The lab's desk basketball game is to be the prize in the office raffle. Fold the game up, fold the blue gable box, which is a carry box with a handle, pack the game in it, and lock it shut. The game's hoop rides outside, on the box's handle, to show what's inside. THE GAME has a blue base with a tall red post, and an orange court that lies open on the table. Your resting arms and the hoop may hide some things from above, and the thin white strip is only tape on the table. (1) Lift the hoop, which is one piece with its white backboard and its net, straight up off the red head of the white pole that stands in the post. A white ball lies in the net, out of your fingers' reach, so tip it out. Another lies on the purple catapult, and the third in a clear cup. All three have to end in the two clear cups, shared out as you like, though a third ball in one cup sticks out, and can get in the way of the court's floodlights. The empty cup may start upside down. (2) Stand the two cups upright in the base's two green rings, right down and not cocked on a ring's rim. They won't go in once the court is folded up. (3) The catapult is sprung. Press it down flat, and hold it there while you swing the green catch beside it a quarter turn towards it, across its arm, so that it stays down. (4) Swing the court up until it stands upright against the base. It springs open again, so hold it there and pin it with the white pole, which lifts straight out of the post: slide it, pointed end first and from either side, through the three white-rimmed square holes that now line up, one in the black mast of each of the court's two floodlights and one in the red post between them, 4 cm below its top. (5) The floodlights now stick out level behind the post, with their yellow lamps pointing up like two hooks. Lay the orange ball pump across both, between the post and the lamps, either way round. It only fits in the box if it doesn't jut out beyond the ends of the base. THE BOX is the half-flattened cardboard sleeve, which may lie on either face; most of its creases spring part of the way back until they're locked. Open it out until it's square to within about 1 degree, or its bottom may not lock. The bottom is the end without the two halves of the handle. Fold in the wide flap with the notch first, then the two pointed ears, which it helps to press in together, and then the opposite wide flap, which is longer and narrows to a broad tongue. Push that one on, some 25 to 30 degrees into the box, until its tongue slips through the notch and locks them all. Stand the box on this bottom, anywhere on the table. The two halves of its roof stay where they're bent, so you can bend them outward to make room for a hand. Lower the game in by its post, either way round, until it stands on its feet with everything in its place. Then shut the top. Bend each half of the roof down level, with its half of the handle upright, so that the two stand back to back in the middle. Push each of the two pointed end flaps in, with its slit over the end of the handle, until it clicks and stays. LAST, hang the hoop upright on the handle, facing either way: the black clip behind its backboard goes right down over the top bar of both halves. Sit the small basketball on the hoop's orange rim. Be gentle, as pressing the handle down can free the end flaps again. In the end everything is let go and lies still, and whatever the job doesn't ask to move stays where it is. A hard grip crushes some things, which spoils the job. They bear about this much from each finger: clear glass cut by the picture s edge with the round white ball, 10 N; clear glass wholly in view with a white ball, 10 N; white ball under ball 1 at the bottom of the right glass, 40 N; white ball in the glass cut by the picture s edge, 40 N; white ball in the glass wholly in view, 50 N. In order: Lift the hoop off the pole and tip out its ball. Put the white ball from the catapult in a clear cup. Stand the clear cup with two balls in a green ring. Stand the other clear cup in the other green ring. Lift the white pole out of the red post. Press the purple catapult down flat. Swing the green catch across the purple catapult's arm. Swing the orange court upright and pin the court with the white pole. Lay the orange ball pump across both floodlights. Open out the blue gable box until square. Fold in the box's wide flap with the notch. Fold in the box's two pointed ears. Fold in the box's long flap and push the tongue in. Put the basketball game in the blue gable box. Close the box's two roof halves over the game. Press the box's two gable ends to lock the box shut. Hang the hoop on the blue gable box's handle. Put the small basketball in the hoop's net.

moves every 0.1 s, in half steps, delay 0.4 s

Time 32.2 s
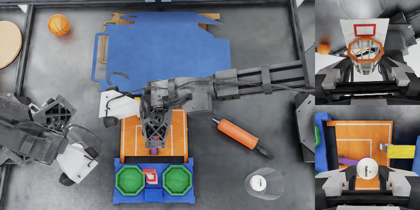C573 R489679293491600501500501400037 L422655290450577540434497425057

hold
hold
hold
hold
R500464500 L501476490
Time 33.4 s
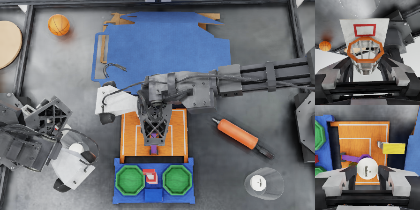C573 R489670294492600501500501400037 L423648284454579540434499425057

R535456476499494504500 L507508416492506498500
R531470476499494502500 L504506436494504498500
R543482464499490502500 L505508434495504496500
R561490455499488502500 L505508426493504496500
R574492448499488504500 L507508416491506495500
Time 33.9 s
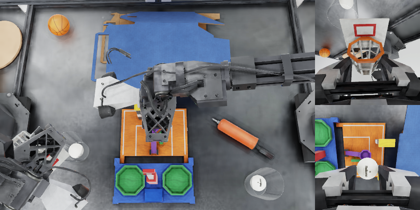C573 R491661294490600501500501400037 L424648271459583538431499428057

R556494457499490504500 L504508436494506498500
R558496458499490502500 L505516445496504499500
R565500456499490502500 L507524446497502497500
R576500449499488502500 L505530439495502496500
R555502459499490502500 L504522457
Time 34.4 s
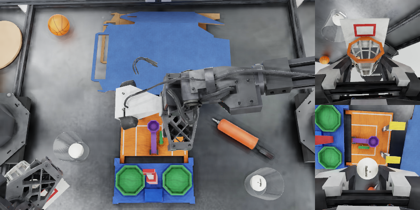C573 R501658288489599500506501400037 L425648255465587535428499430057

R557504462500492500500 L502532467
R566504460500492500500 L507542473498500499500
R579504452499488502500 L508552469
R557504462499490502500 L504540476
R557508462500492500500 L501546484
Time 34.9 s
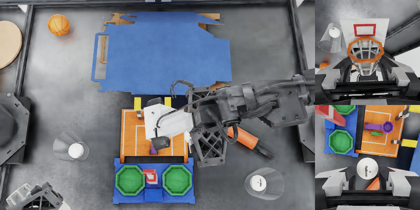C573 R513657280487599499513501401037 L426652245468588534427500432057

R565508462500492500500 L502556488499500502500
R578508454500488500500 L502568488
R558508464500490500500 L498552493
R558510464501490498500 L497550495
R566512465501492498500 L497554495
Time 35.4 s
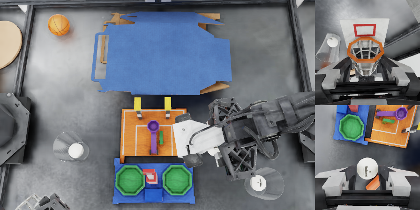C573 R527657273485599498518501402037 L428662240469589533427500432057

R578510456501490498500 L497564495
R558512464501490498500 L494548498
R557514468501490498500 L494538500
R557516473501492498500 L493532502
R561516469501492498500 L493532502
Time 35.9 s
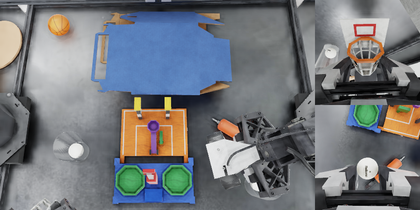C573 R538656266484599497524501403037 L429671238470590532427500432057

R554516471503492499500 L492528504
R538516481503494497500 L492520504
R525526487503496497500 L492518504
R519534494 L491516503
R516534495 L490514505
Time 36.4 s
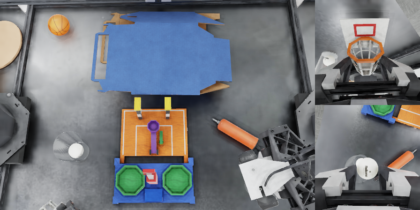C573 R549656259482598495529500404037 L429678237470590532427500432057

R516534495502496494500 L492514506
R516532497504496495500 L492514506
R514532496 L492514506
R515532494 L489514507
R514530496504498495500 L492510506
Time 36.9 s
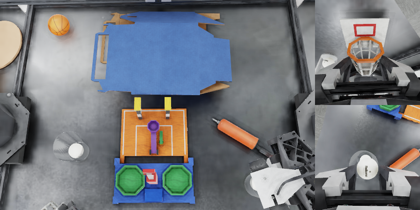C573 R553659257482598494531500405037 L429680236470590532427500432057

R511524497 L492510506
R509520499 L492510506
R511520499504498495500 L490512505501500503509
R511518499 L494508504
R509514499 L495504503
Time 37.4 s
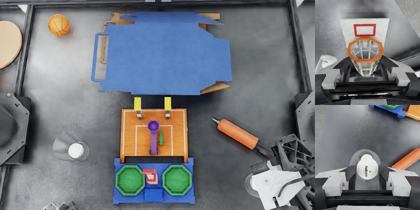C573 R554661256481598494532500405037 L429681236470590532427500432057

R504508501 L497502503
R502504501 L497502501
L497502501499500502514
L497502501499500502510
L500502500500502500505
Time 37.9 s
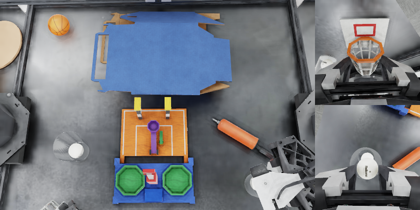C573 R555663256483598495533501406037 L429682237469589533427499432058

hold
hold
hold
L500500500500500500511
L500500500500500500511
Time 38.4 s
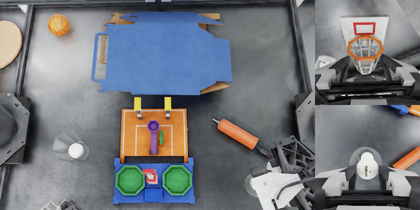C573 R555664256483599495533501406037 L428682237468589533427499432068

L500500500500500500507
hold
hold
hold
hold
hold
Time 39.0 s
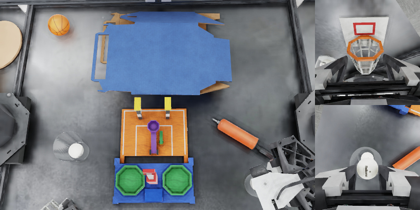C573 R555664256483599496533501406037 L428682237468589533427499432079

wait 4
R500510500 L507472492
R500520500 L513444485
R500524500 L519432481
R502528501 L525420476
R503530499 L525408475496498492500
R503524499 L521424480496498492500
R501516498 L517436493499492483500
R500512500 L511444504500486475500
R501508503500500500514 L508448513502482467500
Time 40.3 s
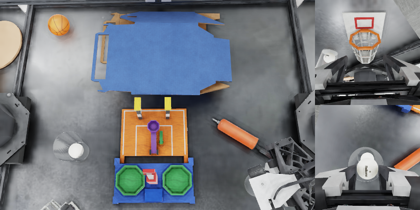C573 R556668256484599496533501406037 L430673235467588535427499432079

R500504500 L503460522504480463500
L498470531504478461500
R502502501498500499495 L496476537504478461500
R502502501501500498494 L496480539501478458500
L497482541499478458500
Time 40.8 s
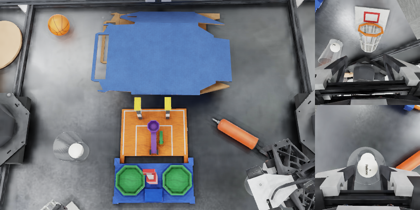C573 R556671256483599495533501406048 L433663236477591536435513426079

R499486502 L495482540497478457500
R497472501 L497484541495480456500
R500462500496502507500 L497484541491480457500
R501458498494502513500 L497486541489480456500
R505466497492502518509 L497484541487482458500
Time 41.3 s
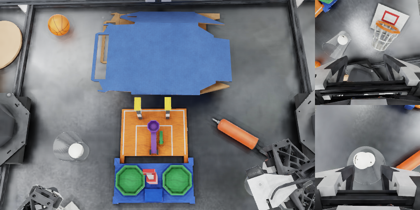C573 R556671256485599496533501406044 L431661245498593536455532417079

R511482499493502523509 L497486541484482459500
R515494501492502525512 L500488540481482460500
R516500501491502527508 L500490540481484462500
R516502501491504529512 L498490537476484463500
R518504502493502529508 L498490537476486465500
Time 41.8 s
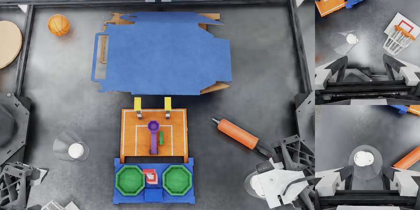C573 R557665257476597493530501405052 L429659254522593531479536409079

R516506501493502527511 L499492535473486466500
R516506503493500527507 L500494534473486468500
R516508503495500528511 L500498534472488470500
R516506503495500528508 L500502534475490475500
R510504501498498520505 L501514536480492479500
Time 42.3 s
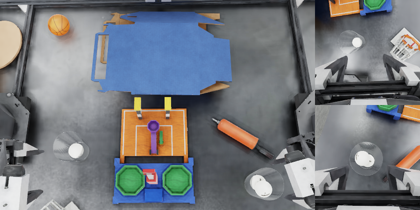C573 R561665257456589489525500403069 L428657263543588519500521402079

R504502501503496511500 L503522537485492482500
R497502503 L504518527491494489500
R497502503 L505520523496496494500
L505520518
R499504502 L505520518
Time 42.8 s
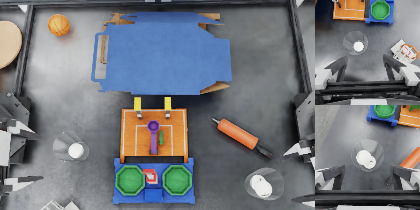C573 R563666257442580485524499403080 L427659270558582506509501400079

L506518515
L504516512
L504514512
L504514512
L504514512
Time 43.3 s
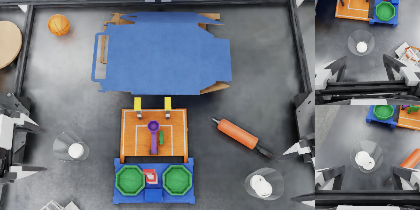C573 R563666258441580486524500403080 L427663274559580505511497401079

L505510510
L504506506
L504502501
L504502501
L504502501
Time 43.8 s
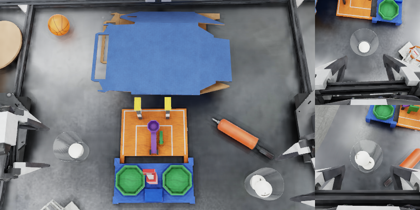C573 R563666258441580486524501403080 L427665276560580505511497401079

L504502501
hold
hold
hold
hold
hold
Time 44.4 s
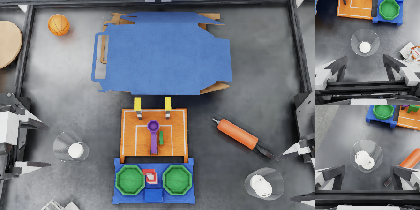C573 R563666258441580486524501403080 L428666276560580505511498401079

R496522499 L503522499
R495544496 L507546498
R492560498501498498500 L506564502
R490562497 L506566502
R484548499 L511550506
R480534498 L517536506
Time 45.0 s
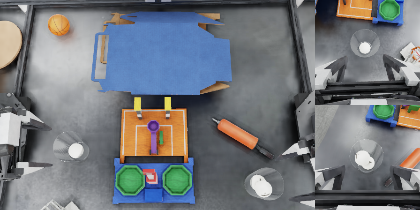C573 R563668257441580486524501403080 L428668276560580505511498401079

R473518498 L522520509
R469508498 L525512508
R475500498 L517504506
R477494494 L520500502
R477494493 L519498500
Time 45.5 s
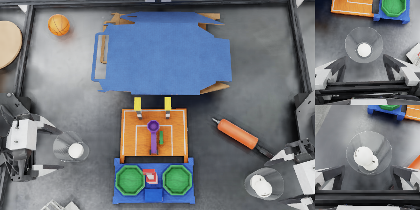C573 R560680256442580486526501403080 L433678276560580506511499401079

R475494494 L521496501
R480492496 L515494499
R482492496 L515496499
R482492496 L517496499
R479492493 L519496500
